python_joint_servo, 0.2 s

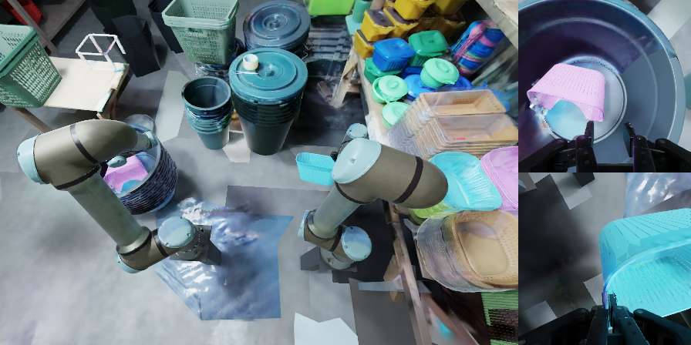R joints 68 -83 134 -148 -95 7, 437 -384 655, 8 -11 -99, 48 88 -6, 3. L joints 122 -59 112 -163 -87 168, 463 789 616, 26 21 -94, 70 -71 3, 39. Camera -162 32 1639, 47 1 -88, 6 -100 2
right.servo_j([1.191, -1.454, 2.341, -2.583, -1.659, 0.125])
right.gripper.move(0.003)
left.servo_j([2.121, -1.023, 1.954, -2.848, -1.525, 2.930])
left.gripper.move(0.039)

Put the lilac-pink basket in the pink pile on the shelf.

right.servo_j([1.110, -1.662, 2.338, -2.485, -1.645, 0.126])
right.gripper.move(0.000)
left.servo_j([2.131, -0.928, 1.933, -2.910, -1.508, 2.957])
left.gripper.move(0.040)
